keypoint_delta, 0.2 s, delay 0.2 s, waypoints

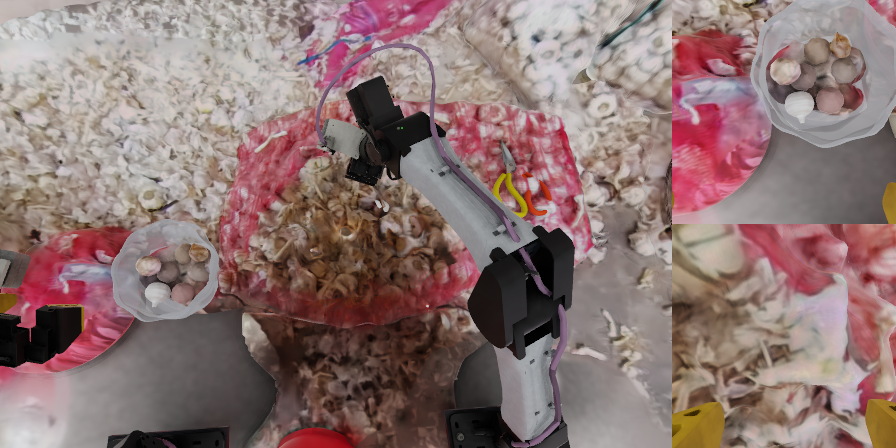R 57 643 389, -15 88 46, 29 -41 87, 66. L -408 513 66, 8 87 49, 99 -1 -15, 94. Camera 789, 0 94 34, 100 0 0

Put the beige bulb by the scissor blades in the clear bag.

R533485493516507482511507494 L500500499505500501496501501
